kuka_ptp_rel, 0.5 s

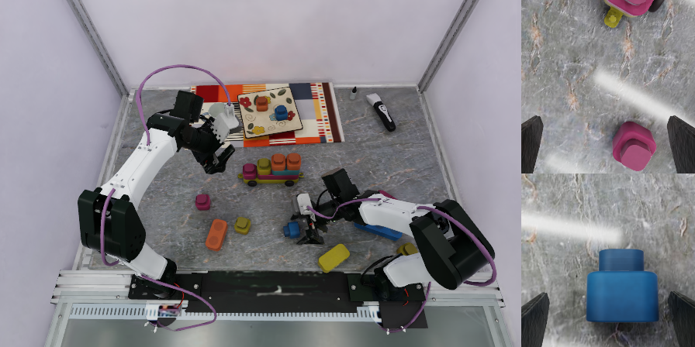R joints 31 81 29 -8 -55 -53, 154 -66 43, -18 85 -49, 98 20 -2, 74. L joints -16 90 79 -52 23 38, 330 162 159, 29 -49 -82, -86 -50 0, 75. Camera -167 8 951, 49 3 -87, 1 -100 -3

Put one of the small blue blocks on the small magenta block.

R: PTP_REL {A1 1.18, A2 2.80, A3 -1.10, A4 5.02, A5 0.83, A6 1.53}
R: GRIP(74.1)
L: PTP_REL {A1 0.06, A2 -0.12, A3 -0.18, A4 -0.11, A5 -0.09, A6 -0.12}
L: GRIP(74.6)
